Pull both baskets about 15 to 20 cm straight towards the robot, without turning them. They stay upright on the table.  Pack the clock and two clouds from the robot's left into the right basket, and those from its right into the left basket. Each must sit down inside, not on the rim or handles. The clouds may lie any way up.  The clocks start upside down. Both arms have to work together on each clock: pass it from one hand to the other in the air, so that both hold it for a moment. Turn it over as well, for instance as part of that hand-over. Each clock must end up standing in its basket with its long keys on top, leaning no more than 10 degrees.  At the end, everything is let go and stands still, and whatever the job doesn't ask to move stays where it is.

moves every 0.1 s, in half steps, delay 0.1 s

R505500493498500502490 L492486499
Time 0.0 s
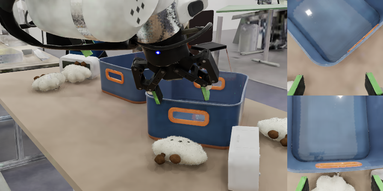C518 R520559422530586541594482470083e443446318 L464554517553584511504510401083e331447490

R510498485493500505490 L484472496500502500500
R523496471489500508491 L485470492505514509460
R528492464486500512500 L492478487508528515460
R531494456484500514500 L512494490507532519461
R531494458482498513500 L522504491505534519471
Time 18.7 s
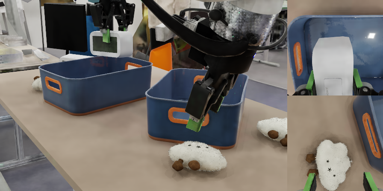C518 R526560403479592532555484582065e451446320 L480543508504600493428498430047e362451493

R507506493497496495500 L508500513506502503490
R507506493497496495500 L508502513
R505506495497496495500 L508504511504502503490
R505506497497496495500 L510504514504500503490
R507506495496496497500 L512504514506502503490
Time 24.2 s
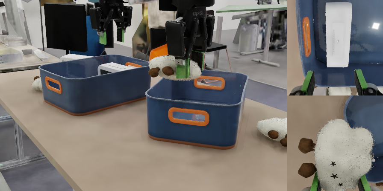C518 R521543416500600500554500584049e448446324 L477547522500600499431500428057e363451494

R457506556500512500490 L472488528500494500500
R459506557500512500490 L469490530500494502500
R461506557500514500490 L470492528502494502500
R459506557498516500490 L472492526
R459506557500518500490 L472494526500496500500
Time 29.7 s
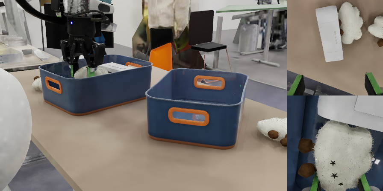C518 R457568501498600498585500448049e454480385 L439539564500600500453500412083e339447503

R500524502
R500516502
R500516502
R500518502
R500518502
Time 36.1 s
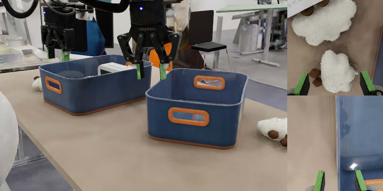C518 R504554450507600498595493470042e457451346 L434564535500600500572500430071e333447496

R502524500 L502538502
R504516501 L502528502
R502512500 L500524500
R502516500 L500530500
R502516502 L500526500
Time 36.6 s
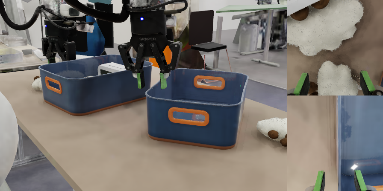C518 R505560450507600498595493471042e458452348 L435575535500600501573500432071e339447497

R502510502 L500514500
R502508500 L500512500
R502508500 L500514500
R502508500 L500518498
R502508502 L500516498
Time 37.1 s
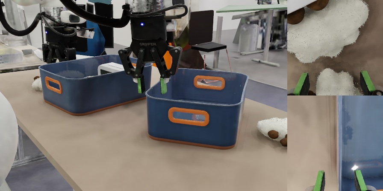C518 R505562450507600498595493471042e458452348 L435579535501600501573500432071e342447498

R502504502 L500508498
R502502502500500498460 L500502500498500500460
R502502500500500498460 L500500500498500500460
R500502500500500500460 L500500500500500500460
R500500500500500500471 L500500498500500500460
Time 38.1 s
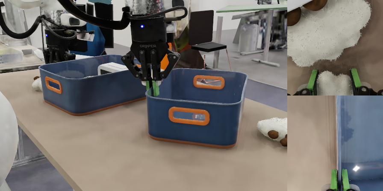C518 R505563450507600498595492471004e458452348 L435581535501600500573499432045e344447498

R487498492
R474496484
R452496471
R443496465
R439498462
R441498465
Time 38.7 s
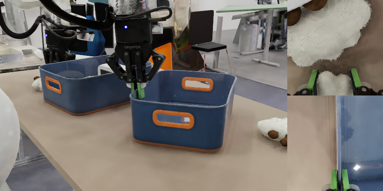C518 R495563444507600497595492471004e454450342 L435581535501600500573499432045e344447498

R443498465
R443496465
R441498463
R446498468
R466498481
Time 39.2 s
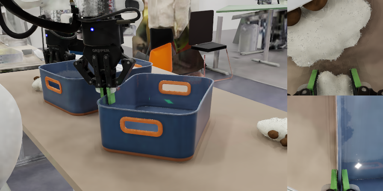C518 R481563435507600497595492471004e448447333 L435581535501600500573499432045e344447498

R474498484
R476498486
R468498483
R474498486
R485498492
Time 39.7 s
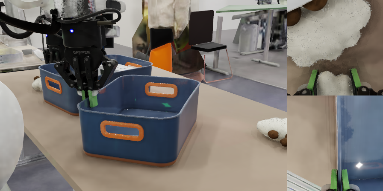C518 R472563430507600498595492471004e444446326 L435581535501600500573499432045e344447498

R489498492
R487498494
R487498492
R487498494
R487498492
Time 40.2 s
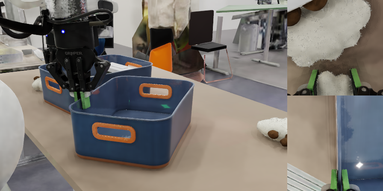C518 R469563428507600498595492471004e443446324 L435581535501600500573499432045e344447498

R490498497
R496498499500502500530
R502496502500502500530
R502496502500500500529
R500500500500500500519
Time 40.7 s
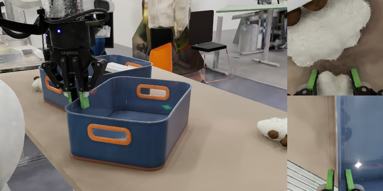C518 R468562427507600498595493470019e442446323 L435581535501600500573499432045e344447498

R500500500500500500510
hold
hold
hold
R500486500 L500484500
R498474500 L500468500
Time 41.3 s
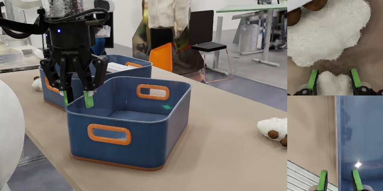C518 R468562427507600498595493470034e442446322 L435580535501600500573499432045e343447498

R504442501500506500500 L499432496
R510422500500512500500 L499408492
R524434502502518500500 L504408484500502502490
R530462501502522502500 L507424479
R532486501502522502500 L511446477500504502490
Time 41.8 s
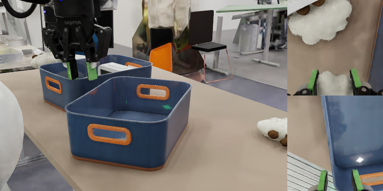C518 R471548428507600499592493460034e441446318 L436562533501600500573499431045e332447496

R538492502500526500540 L515448468
R544496503502532500540 L516448460500506500490
R552506502502534500540 L522456447500508500490
R556508504502534500538 L527464441500506502490
R552508504502534500529 L529476440500506502490
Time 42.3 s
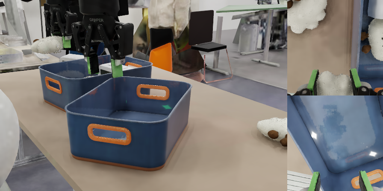C518 R481547428506600499579495439054e442446320 L440550525501600501569500428045e328447494

R552508506502534500520 L532482438500508502490
R554508504502534500510 L532492436498508500490
R552506504502534500500 L530494436498508500490
R556506504502534500500 L530498436498508500490
R556508502502534500500 L532500436500508502490
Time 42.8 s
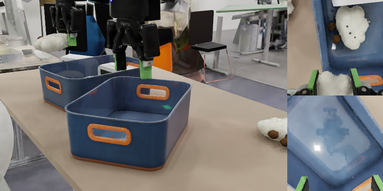C518 R496549429504600499553497415083e446446326 L448546507501600501563500423045e332447493

R558510505502534500500 L534502436500508502490
R560510505502532500500 L534502436500508502490
R562508505500530500500 L532500436498508500490
R562508505500530500500 L532500436498508500490
R560508505500528500500 L532500436498508500490
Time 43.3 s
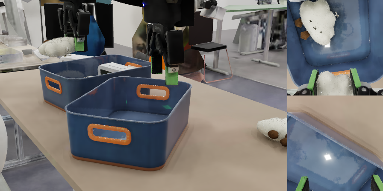C518 R511552430503600500524499403083e452447332 L456546491501600501557500418045e340447491

R560508503500526500500 L534502434500508502490
R564508504500524500500 L534502436500508502490
R564510504500524500500 L532500436500510502490
R564510504500522500500 L530500436498510500490
R562508503500522500500 L530500436498508500490
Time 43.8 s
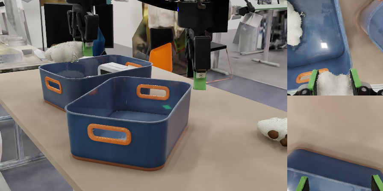C518 R527554430502600500501500400083e460450339 L464546474501600501550500413045e349448489

R564508506500522502500 L532500434500508500490
R564508506500520502500 L534500434500508502490
R564508506500518502500 L534500436500508502490
R562508503500518500500 L533500440500508502490
R560508503500516500500 L532502438500508500490
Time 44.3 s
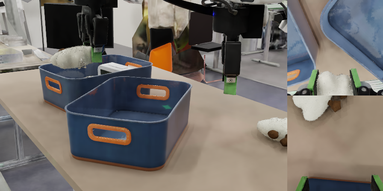C518 R544556431502600500482500402083e468454346 L472546458501600500543500410045e358450486

R562508503500516500500 L530500436500508500490
R562508505500516502500 L532500436500508500490
R564508506500514502500 L532502438500508502490
R564508504500514502500 L534504436500508502490
R562508503500514502500 L534504436502508502490
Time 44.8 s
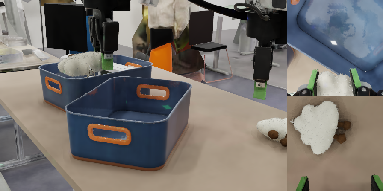C518 R560559432501600500468501405083e477460352 L480546441501600500536500407045e368454482

R562506503500512500500 L532506438502510502490
R558506505500510500500 L529508442500508502490
R536504503500506500500 L519506465
R528504502500506502500 L516508474500504500490
R528502502 L512508474
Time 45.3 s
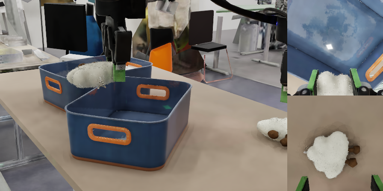C518 R573561433501600501459501409083e485466357 L487548428501600500531500405045e379460477

R532502501498504500500 L513514468500504500490
R526504502498504500500 L512512475
R516502502 L510506485500504502490
R514500500500502500500 L506506489
R514500500 L503512492
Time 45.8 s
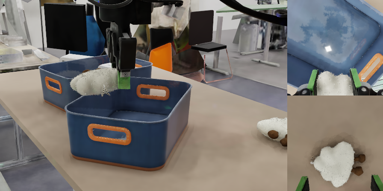C518 R579562433501600500456501410083e489470359 L489550423501600501528501404045e382463475

R514500500500502500500 L503516494
R512502502 L503514492
R512502500500504502500 L503516492
R508500499 L503510494
R504498499 L502504498
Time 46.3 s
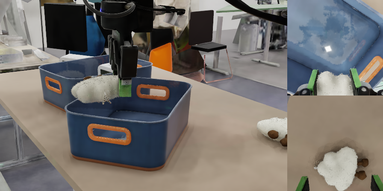C518 R582562433500600501454501411083e490472360 L490554422500600501527501404045e384464474

hold
hold
hold
hold
R500508498498498500500 L498510498
R501514494 L499522496
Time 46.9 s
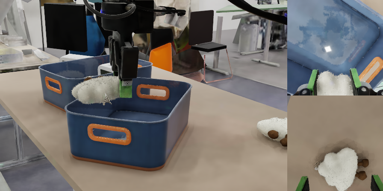C518 R583562433500600501454501411083e491473360 L490554421500600501527501404045e384464474

R503532494 L499542496
R507544493 L500554498
R505552497500498498500 L500560500
R504546499 L500554500
R502526500 L500534500
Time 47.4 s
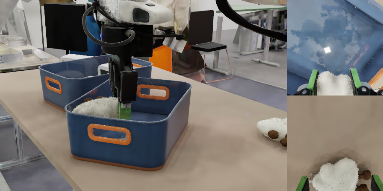C518 R583571432500600500455500411083e492475361 L490566421500600501527501404045e386466474

R502520502 L502526500
R502520502 L502522500
R500526502 L500528500
R502522502 L500524500
R500512502 L500516500
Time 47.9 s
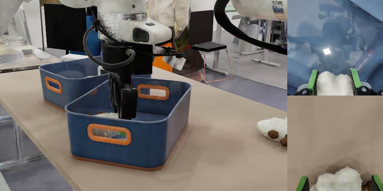C518 R583577431500600500455500411083e493476362 L490573421500600500527500404044e388468473

R502510502 L502514500
R502512502 L502516500
R502514502 L502516500
R500510502 L500514500
R500506502500500500460 L500506500498498498514
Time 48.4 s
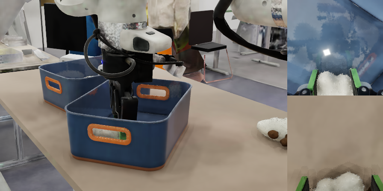C518 R583580431500600500455500411083e493477362 L490576421500600500527500404044e389469473

R500502502500500500460 L500502500498498498510
R502502502500500500460 L498500502500500500510
R502502500500500498460 L498500502500500500505
R502502500500500500460 L498498500
R500502500500500500460
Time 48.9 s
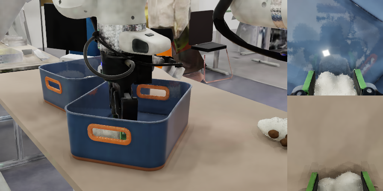C518 R583580432500600500455500411059e494477362 L490577421501600500528500404055e389469473

R500500500500500500460
R500500500500500500460
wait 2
R500486500 L500484500
R500472500 L500468500
R496438501500498500490 L497432510500502502500
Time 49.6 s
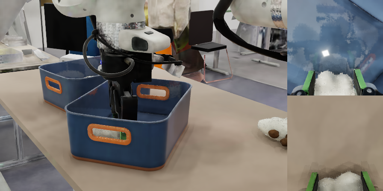C518 R583579432500600500455500411059e493477362 L490575421501600500528499404055e388468473

R490414502500496500490 L493410517502504502500
R476408509500490500490 L487414532502506502500
R468418513498486500490 L484434540500508502500
R461440518498484500490 L481458548498510502500
R459450518498482500490 L480464556500512500500
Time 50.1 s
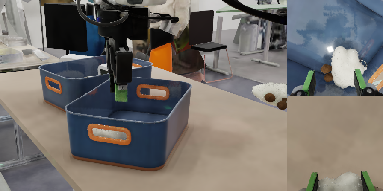C518 R578560434501600500462500407059e488470359 L488556428501600500523500403055e381462477

R455462519500478500490 L473472559500514500500
R450468521500476500490 L473482561500514500500
R444478524500476500490 L476492565500512500500
R444482524500476500490 L476496565500512500500
R442488524500474500490 L474500563500514500515
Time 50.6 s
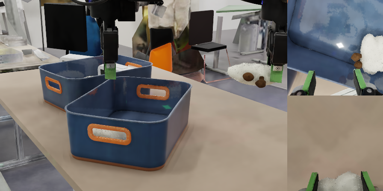C518 R566551441500600500482500402059e482465358 L482551444501600500512500401055e371455482

R444492524500474500490 L476502565500514500515
R444496526500474500490 L476504565500514500513
R444498526500474498490 L476504565498514500500
R444498526500474498490 L476504565498514500500
R442496526500474498490 L476504565500512500500
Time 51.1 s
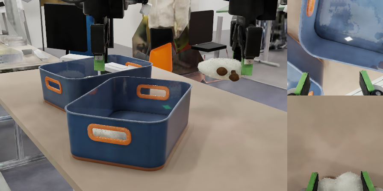C518 R550549448500600500507500400059e476462357 L475551461500600500499500400070e363451486

R444496526500474500490 L474504563500512500500
R444498526500474500490 L476502563500512500500
R444498526500474500490 L476502565500510500500
R444496526500474498490 L476502565500510500500
R444496526500474498490 L476504563500510500500
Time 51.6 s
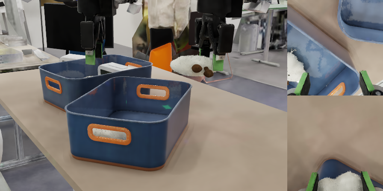C518 R535549455500600500530500405059e472460357 L469552478500600500489500401070e355449489

R444498526500474500490 L476504565500510500500
R443498528500474500490 L476504565500510500500
R446496526500474500490 L476504563500508500500
R444496526500474498490 L476502565500508498500
R444496524500474500490 L478502565500508498500
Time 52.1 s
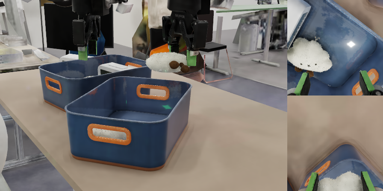C518 R522549462500600500550500414059e468459358 L463553493500600500482500402070e350448491

R444496526500474500490 L476504567500508500500
R443496528500474500490 L476504567500508500500
R443496528500474498490 L478502565502508500500
R443498528500474498490 L476502565502506500500
R445498528500474500490 L476502567502506500500
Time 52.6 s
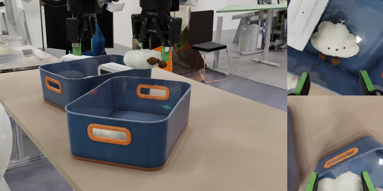C518 R506548469500600500570501428059e465459359 L457553510501600499476499403070e345447493

R445498528500474500490 L476504567500506500500
R445496528498474500490 L476502567500506500500
R443496528498472500490 L476504565502506500500
R445496530500472500490 L478502567502506500500
R445498528500474500490 L478502567502506500500
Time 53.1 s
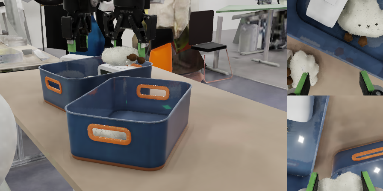C518 R489547477499600500587500450059e462460363 L450554529500600499471500404070e343447495

R445498528500474500490 L476502567500506500500
R443496530500474500490 L476502567502506500500
R445498530500474498490 L478504567
R445500528500474498490 L478504567502506500500
R443504528500474500490 L480504568500506502500
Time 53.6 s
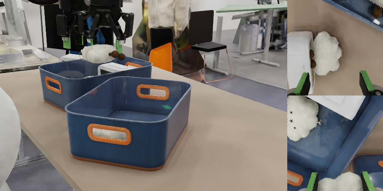C518 R476547484499600500595501470059e460463367 L445555544501600500468500405070e342447497

R450506525498476500490 L480502564
R471504516498486500490 L490502541
R478506515500490500490 L491502531502504500500
R480506513500488500490 L492502529
R474510514500488500490 L488502537
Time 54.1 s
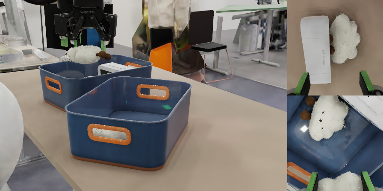C518 R465549489499600500599501487059e459466371 L440555556500600500465500406070e344447499

R478508513500490498490 L492502529
R489504506500494498490 L497500520
R495506505 L497500518500502502500
R495510503500498500490 L495500518
R497512504 L498500516
